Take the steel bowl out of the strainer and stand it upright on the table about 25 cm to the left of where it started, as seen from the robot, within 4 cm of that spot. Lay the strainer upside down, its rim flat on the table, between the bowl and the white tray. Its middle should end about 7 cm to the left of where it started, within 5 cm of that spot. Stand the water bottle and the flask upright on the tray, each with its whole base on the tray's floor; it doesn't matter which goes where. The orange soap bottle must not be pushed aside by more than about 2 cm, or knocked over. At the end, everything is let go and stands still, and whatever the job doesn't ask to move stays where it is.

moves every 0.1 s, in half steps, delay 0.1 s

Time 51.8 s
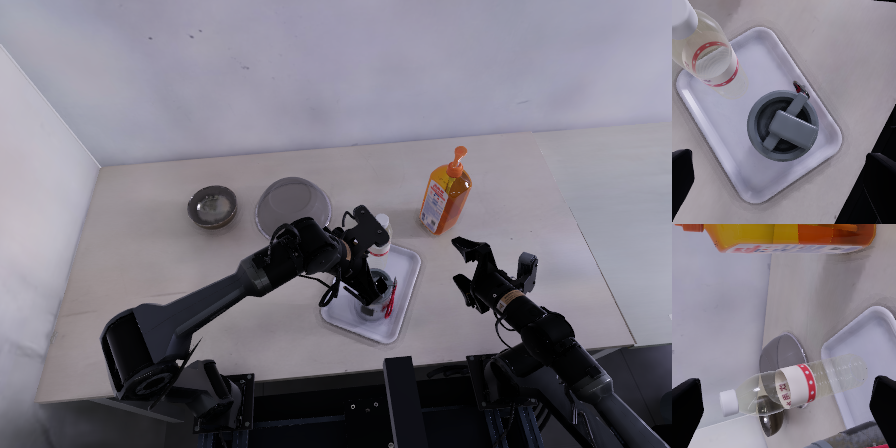C559 R558686343460540582516591463099 L508672331539589524555499416100

hold
hold
hold
hold
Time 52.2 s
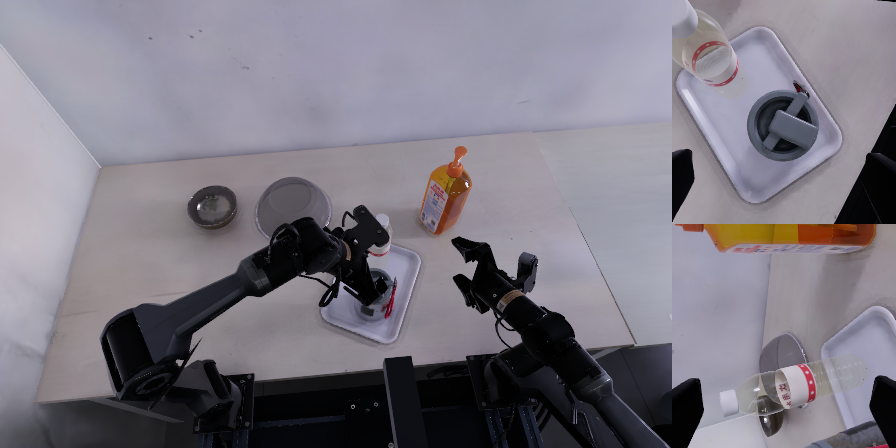C559 R558686343460540582516591463099 L508672331539589524555499416100

hold
hold
hold
hold
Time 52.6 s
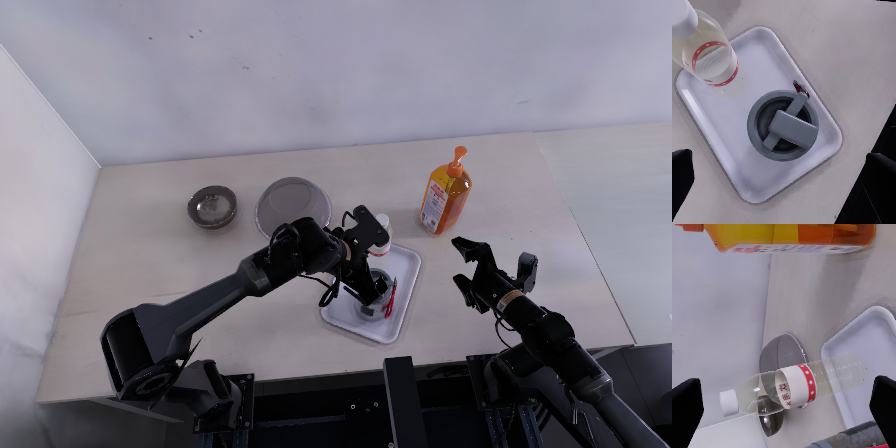C559 R558686343460540582516591463099 L508672331539589524555499416100

hold
hold
hold
hold
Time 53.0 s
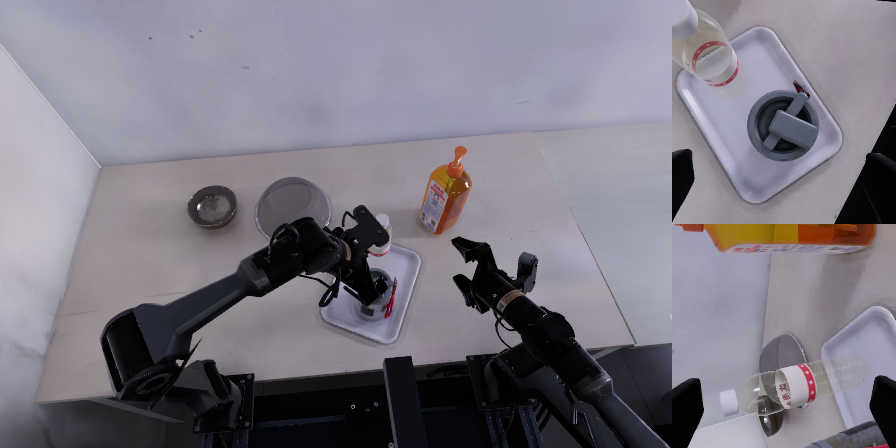C559 R558686343460540582516591463099 L508672331539589524555499416100

done
